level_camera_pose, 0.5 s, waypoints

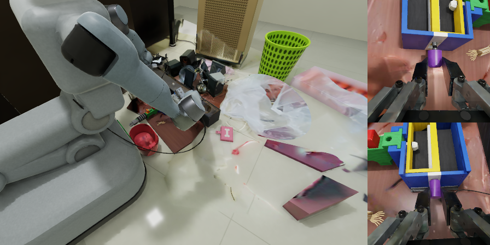R -92 853 909, -45 75 49, 72 -1 69, 15. L -204 853 1031, 24 80 -54, -72 -23 -66, 19. Camera 893, 0 74 68, 100 0 0
R477713477455575549572499569015 L449713508524580446428477434019

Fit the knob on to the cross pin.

R477713477455574549573499569000 L451713506524581446428477434000
